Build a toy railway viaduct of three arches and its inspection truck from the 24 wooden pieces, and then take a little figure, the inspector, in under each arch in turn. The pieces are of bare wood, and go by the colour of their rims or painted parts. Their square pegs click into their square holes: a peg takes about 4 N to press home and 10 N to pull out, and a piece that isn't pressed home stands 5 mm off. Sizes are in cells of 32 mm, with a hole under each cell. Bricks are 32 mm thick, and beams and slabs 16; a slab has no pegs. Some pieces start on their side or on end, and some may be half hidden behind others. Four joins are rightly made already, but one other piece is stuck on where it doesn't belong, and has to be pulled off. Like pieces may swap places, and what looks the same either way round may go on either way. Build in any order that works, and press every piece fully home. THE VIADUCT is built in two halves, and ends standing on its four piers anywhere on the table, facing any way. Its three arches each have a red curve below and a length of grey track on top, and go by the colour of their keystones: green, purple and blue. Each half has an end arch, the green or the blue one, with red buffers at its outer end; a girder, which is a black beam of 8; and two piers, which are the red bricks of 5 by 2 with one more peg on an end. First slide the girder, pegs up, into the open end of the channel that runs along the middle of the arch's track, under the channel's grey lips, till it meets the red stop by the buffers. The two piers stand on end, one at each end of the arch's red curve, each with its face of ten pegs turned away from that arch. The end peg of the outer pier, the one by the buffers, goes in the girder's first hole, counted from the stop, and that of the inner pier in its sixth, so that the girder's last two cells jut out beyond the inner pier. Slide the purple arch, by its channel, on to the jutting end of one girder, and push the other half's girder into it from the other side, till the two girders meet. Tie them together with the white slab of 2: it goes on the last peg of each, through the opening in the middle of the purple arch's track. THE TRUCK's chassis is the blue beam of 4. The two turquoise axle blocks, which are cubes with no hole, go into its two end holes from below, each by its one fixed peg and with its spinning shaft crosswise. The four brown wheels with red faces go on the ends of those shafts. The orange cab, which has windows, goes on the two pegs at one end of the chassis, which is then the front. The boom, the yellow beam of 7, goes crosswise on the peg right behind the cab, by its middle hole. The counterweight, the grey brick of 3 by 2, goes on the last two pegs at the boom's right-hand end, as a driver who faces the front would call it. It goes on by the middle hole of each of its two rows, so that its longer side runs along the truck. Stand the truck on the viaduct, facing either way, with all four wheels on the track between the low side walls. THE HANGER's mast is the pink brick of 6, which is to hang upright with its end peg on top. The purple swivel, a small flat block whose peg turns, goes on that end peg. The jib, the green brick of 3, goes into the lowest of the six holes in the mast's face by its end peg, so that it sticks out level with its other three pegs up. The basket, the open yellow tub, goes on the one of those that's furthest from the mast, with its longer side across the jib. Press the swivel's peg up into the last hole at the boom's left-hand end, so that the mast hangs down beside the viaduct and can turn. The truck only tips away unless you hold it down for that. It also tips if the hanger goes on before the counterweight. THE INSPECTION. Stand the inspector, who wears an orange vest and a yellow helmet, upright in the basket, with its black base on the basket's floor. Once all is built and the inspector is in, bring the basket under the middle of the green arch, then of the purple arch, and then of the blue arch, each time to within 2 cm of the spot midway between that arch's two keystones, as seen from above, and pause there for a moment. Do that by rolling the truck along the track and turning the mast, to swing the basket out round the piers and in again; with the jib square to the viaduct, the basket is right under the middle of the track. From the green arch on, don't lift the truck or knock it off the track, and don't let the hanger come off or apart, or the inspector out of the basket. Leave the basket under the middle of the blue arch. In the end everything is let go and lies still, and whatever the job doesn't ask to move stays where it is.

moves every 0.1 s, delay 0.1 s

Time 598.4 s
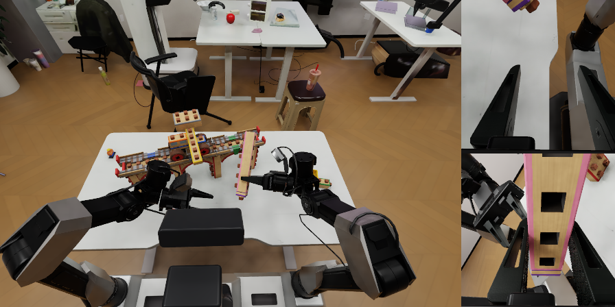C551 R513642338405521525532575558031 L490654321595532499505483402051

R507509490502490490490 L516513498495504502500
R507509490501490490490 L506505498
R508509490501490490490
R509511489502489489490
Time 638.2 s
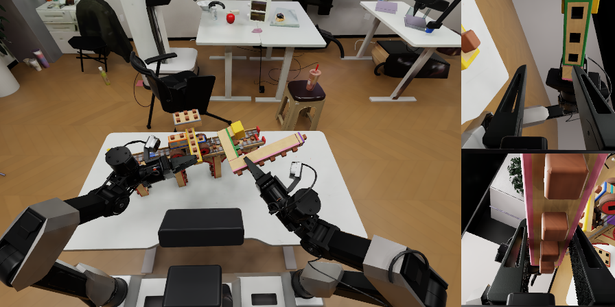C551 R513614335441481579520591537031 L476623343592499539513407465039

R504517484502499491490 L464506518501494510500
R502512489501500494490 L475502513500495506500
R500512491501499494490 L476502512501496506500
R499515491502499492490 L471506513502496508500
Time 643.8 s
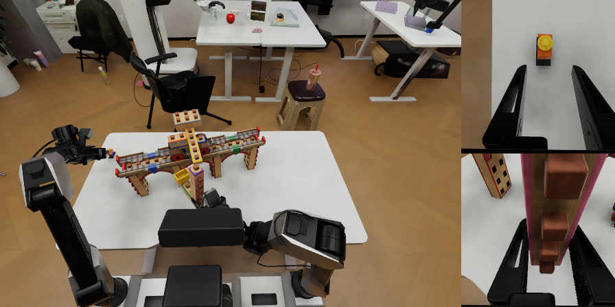C551 R474661333437523574577509563031 L359684399500571571600499501039

R499503500 L498500501
R499502499
R500502500 L499501499
R500503500 L499501499
R500502500
hold
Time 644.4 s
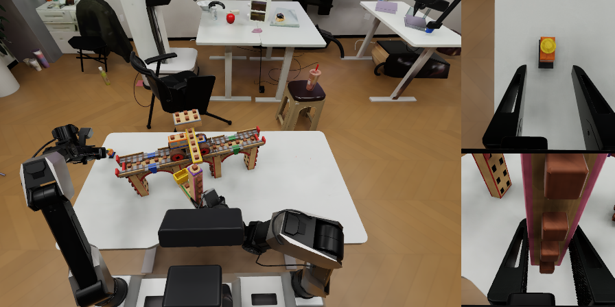C551 R473662333437524574577508563031 L358684399500571571600500501039

hold
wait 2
L500505503
L501510507
L501515511
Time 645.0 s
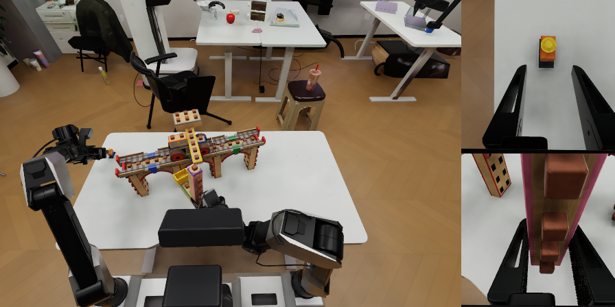C551 R473662333437524574577508563031 L358685399500571570600500501039

L501515512
L501511511
L501507510
L501505510
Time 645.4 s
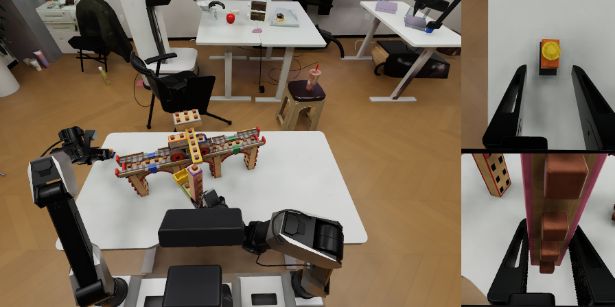C551 R473662333437524574577508563031 L358691402500572570600500501039

L501504509
L501505508
L501503506
L501503506
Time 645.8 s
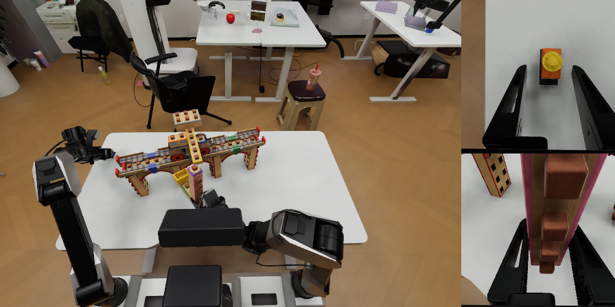C551 R473662333437524574577508563031 L358693405500572570600500501039

L501503506
L501503505
L501502504501501500461
L500499503501501500461
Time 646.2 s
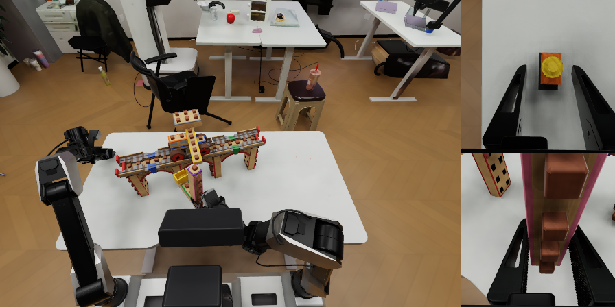C551 R473662333437524574577508563031 L358695406500572570600500501032

L500498502501500500477
L500498501501500500485
L500499501501500500485
L500499501501500500485
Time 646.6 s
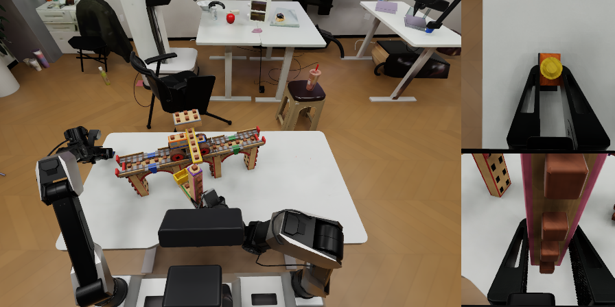C551 R473662333437524574577508563031 L358695407500571570600500501017

hold
hold
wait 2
R500500499501500497490 L500491500
R499500499503500495490 L500482500
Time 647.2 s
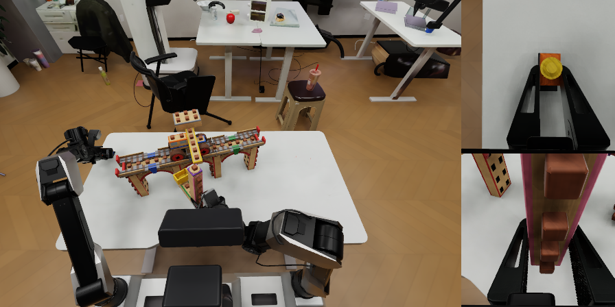C551 R474662333438525574578506563031 L358695407500571570600500500016

R498499499503499496490 L505469498501501500490
R498500499502499497490 L510461497503502501490
R499501500501500497490 L510466497503502501490
L514469494502504501490
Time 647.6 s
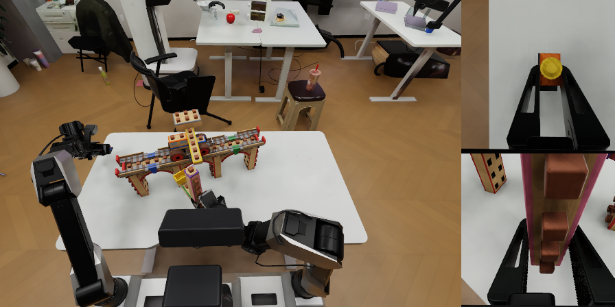C551 R474662333439525575577500563031 L360684406500570571600500499016

L517470491502504501490
L520468490503505501490
L515476493502504500490
L514478491501503500490
